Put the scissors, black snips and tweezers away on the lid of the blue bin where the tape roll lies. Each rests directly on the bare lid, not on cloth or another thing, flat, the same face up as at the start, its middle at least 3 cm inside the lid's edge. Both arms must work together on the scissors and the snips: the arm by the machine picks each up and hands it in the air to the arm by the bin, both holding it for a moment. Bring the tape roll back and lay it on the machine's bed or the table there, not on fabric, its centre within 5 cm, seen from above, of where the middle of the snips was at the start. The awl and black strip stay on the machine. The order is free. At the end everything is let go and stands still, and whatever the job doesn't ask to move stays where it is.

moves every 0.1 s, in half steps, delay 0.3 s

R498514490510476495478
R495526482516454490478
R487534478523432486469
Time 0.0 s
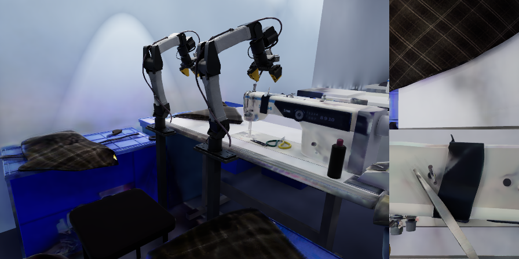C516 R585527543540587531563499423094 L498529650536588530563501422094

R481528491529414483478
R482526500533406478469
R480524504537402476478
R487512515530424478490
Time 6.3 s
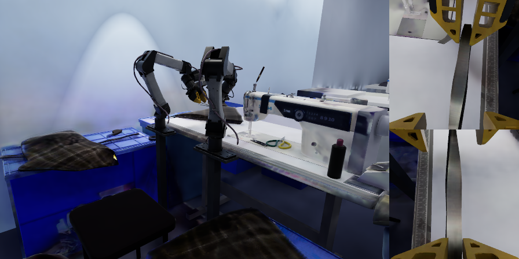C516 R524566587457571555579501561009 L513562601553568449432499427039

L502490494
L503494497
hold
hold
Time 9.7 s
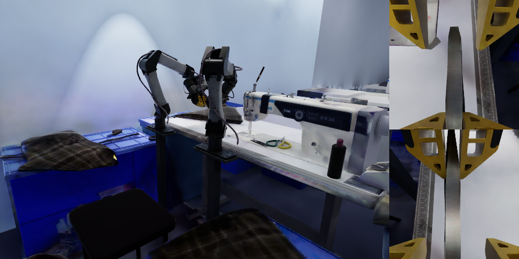C516 R523566587455571554577501563041 L514567597548565441424498435009

hold
hold
R514502475500508500500 L488502519500496500492
R531504450501516501500 L478504537501490501492
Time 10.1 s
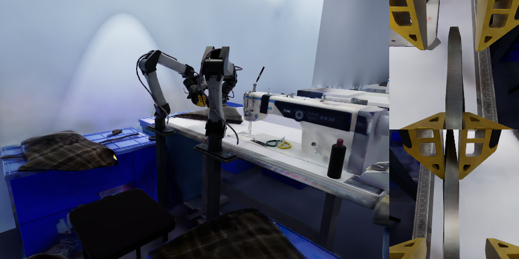C516 R523566587455571554577501563041 L514567597549565441424498435009

R549516415504528501500 L472514571503474503492
R554532390503536503500 L472524595506462502492
R556550379504542504500 L472538617505446507492
R559558379507546504500 L476546630506434511492
R561570383507548504500 L469550638504424514492
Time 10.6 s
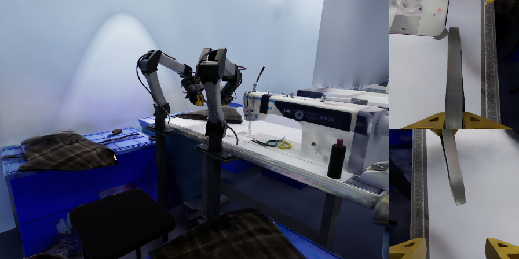C516 R532566576464570562587500550041 L510568606556565449434497425009

R561574391509546502500 L460552638497416516492
R563576398508544499500 L443550634491412516492
R563578401508542497500 L432546632488410513492
R564578410508540494500 L419544626486410509492
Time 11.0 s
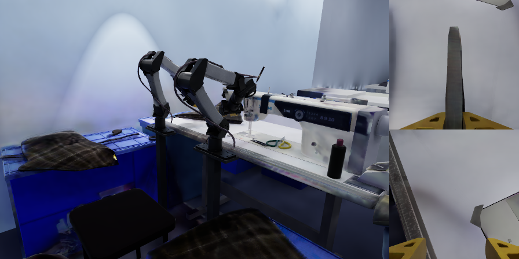C516 R546575555488568572599502515041 L507575630570569479467505406009

R563580414508540494500 L410544620485408505492
R567568436509534492488 L396542608485408502492
R567560458510532495488 L389538602484408500492
R566546489514526499477 L377534591486408495492
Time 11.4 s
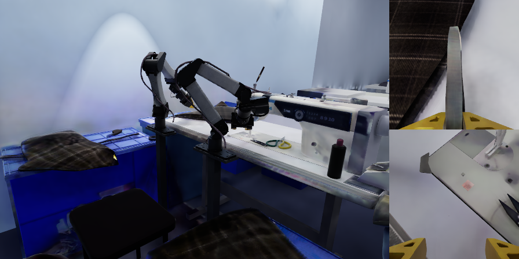C516 R561587538513567573598501481041 L497579652571569514513506401009

R560538510517524507482 L369530585488408492492
R545528521521522516485 L360532571490410491492
R530526526521520521492 L354534560491412489492
R507522522516514522500 L343546542488420489492
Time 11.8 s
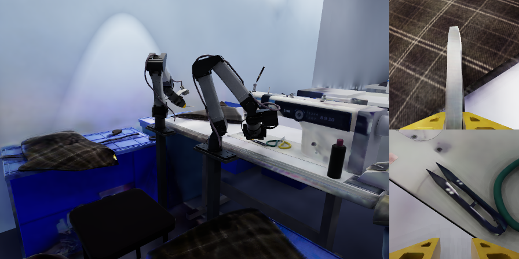C516 R579595531533562571594489467013 L479582670559567546558506419009

R485518516511510521500 L336556529487428491492
R479512511507506517505 L333568510488438495492
R479512508505502512505 L333574496490446496492
R479512508505500510500 L335580475491450498492
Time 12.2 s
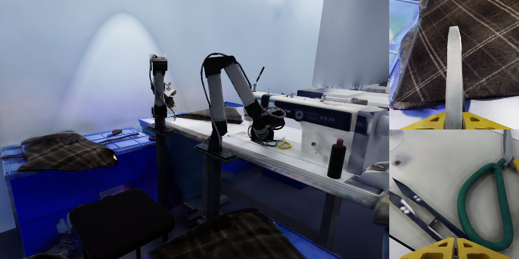C516 R585597533536559573591495459000 L454586680537564568587502451009

R479512508503500508500 L340580460491454498492
R481512507503500508500 L352580441493458499492
R488506505 L357578430496460499492
R496502502 L368580410496462499492
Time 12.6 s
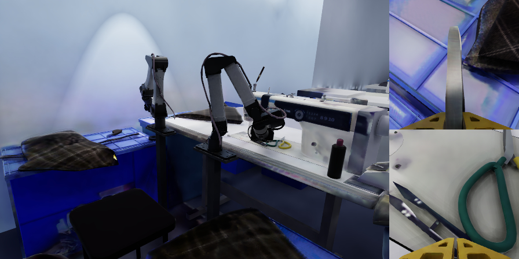C516 R584597534535559573591499458001 L425597679514565575598499482009

R497502503 L378580400497462497492
L392578386497462497492
L405578378497460497492
L422578367497460497492
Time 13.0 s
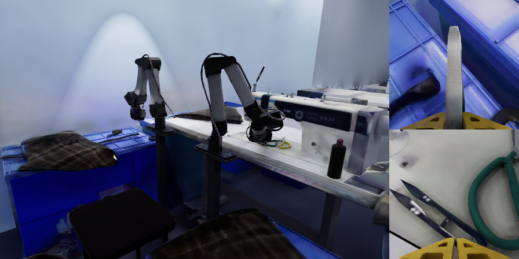C516 R583598534534559573591501458001 L400608666494565575600500509009

L433580361498460496492
L454584374500466497492
L469586393500472497492
L493586432501484496492
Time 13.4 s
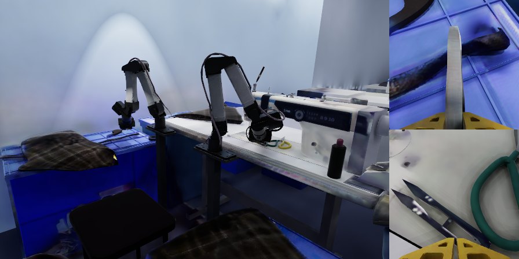C516 R583598534533559574591501458001 L383620645473565571593499536009

L500584460501492496492
L499570483
L495556490
L493534493
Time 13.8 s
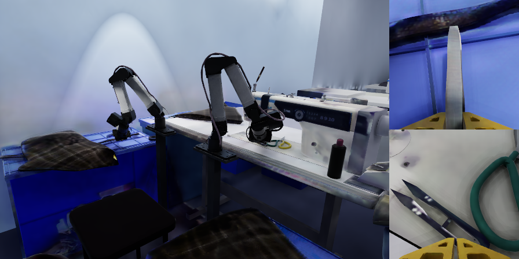C516 R583598534533559574591501458001 L380633631464566567587498548009

L494520495
L493510493
L493508493
L495510493
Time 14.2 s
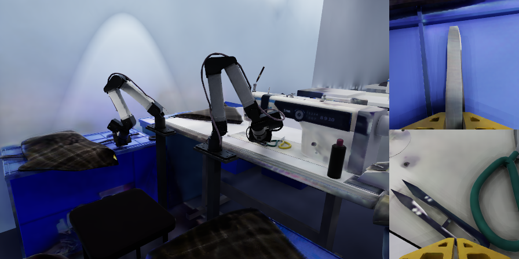C516 R583598534533559574591501458001 L380639631465566567587497548009

L495510493
L497508495
L497504497
L499504499
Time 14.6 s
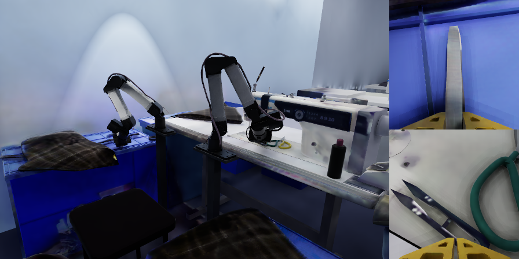C516 R583598534533559574591501458001 L380640631465566567587498549009

L500504497
L500504497
L500504497
L500504497
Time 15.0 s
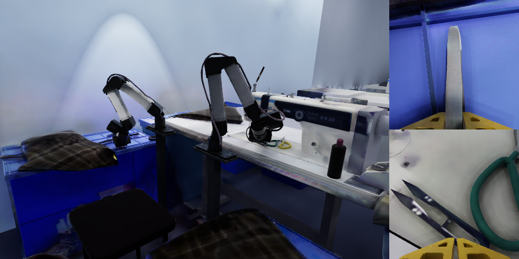C516 R583598534533559574591501458001 L379640631465565567588498548009

L501504499
L501504499
L500504497
L500504497
L501504499
L501502499
L500502497
R505504515 L500504497497500500532
R510510531 L500502497497500500532
R511514545 L500502497497498500521
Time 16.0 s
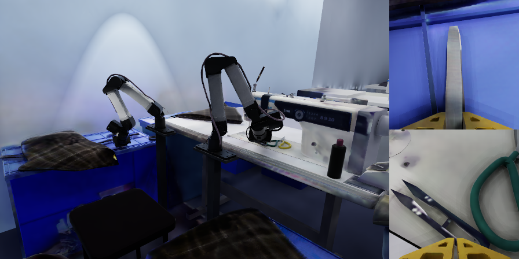C516 R583598534533559574591501458001 L379640631465565568588498548009

R510516549499506510500
R509514538498508511500 L503488497
R509514526497510513500 L503474497
R509514511496510510500 L500448497
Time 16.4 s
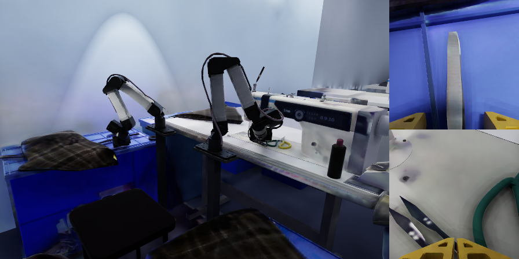C516 R585598542533556576593496462001 L379640631465564568588498547039

R508516499496510507500 L497426500
R508516494497508503500 L494404522506506508500
R505516494497506503500 L497398540508512509500
R498514493497504503500 L519402573510524509500
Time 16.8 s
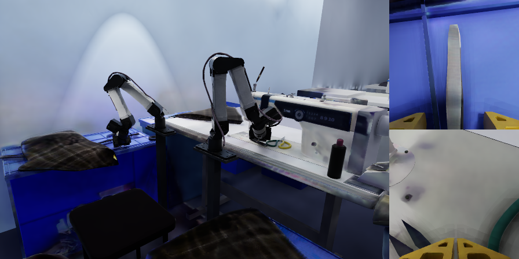C516 R586600547532558575592501461001 L380637629466569564587497549039

R497510492496504502500 L536402604512534511500
R489508485 L562408627512542508500
R479508479 L578412635513546506500
R467506474 L595414632514546505500
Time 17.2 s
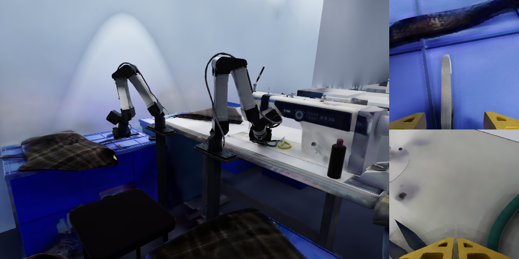C516 R586601547532557575592501460001 L382624637470568567591499541039

R463508470 L607416624514544502500
R464508468 L622418610514544499500
R466508470494500498500 L630418601515544498500
R473504473494500498500 L641422585515544498500
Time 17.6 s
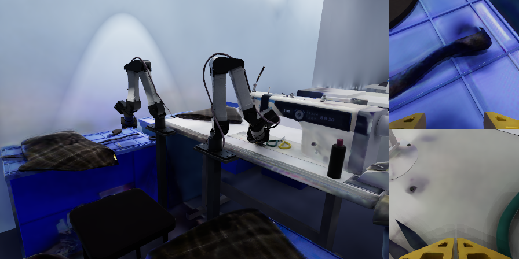C516 R583601545532557575591503459001 L394615656485566574598501519039

R480502477493500496500 L649422573515544495500
R489490482494500495500 L656424555514544493500
R495478488494500495500 L660424542514544493500
R497478479488484492520 L665428525514546493500
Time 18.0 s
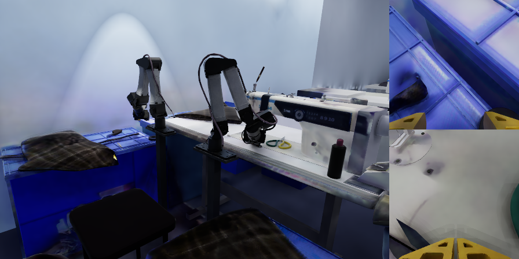C516 R577601541531558575591504459001 L417603674507563578599501489039

R501482469482468490520 L666432511512546492500
R515478462479454481530 L664444490508550491500
R519480461478444473522 L661454474505556494500
R517484459477438469531 L652468455501564499500
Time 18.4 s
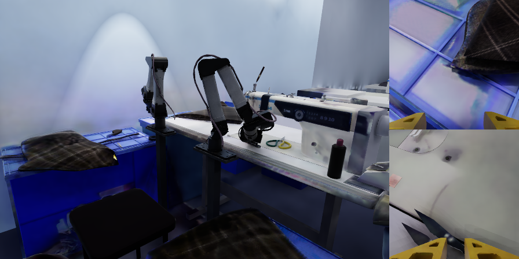C516 R571600539521563575592513463020 L443593680528559575593501464039

R514490457475436470521 L648474444503574503500
R511494454474436472530 L640468435507582504500
R510496450473438473521 L636458433514590502500
R512500460479454476510 L628448424518592497500
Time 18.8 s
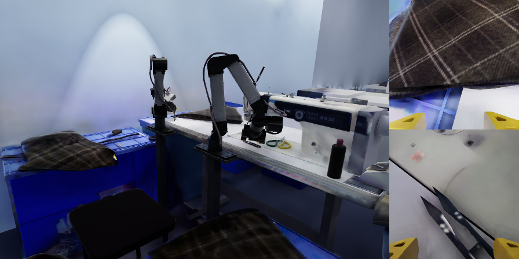C516 R570598535501568573599512488062 L467593672549565558578495438039

R514502469486470480500 L624444414519594493500
R513502479491484486500 L614440401521594489500
R510500485494492492500 L607436394520594483500
R512498487495496493500 L593430385520594478500
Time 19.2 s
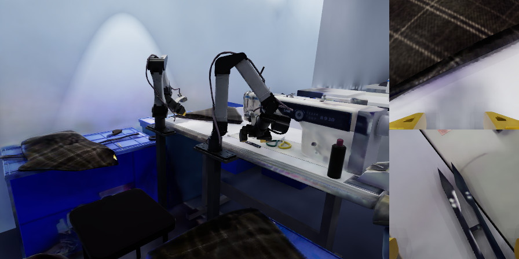C516 R570598530490574566599504511083 L486594657566571527545492411039

R512496487495496493500 L586428378518594473500
R509496490496498496500 L573422372518592468500
R505498494 L563418369513590464500
L550414368512586460500
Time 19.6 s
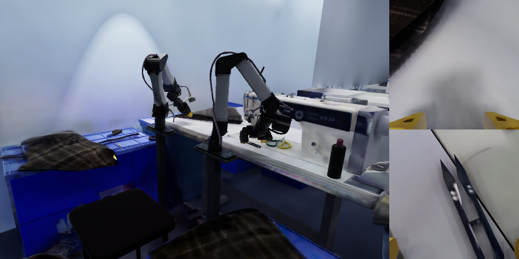C516 R570598529490576565599501514083 L498590636571570491499488401039

L543414367509584457500
L541424378506570457500
L541436390503556460500
L539454414499534467500
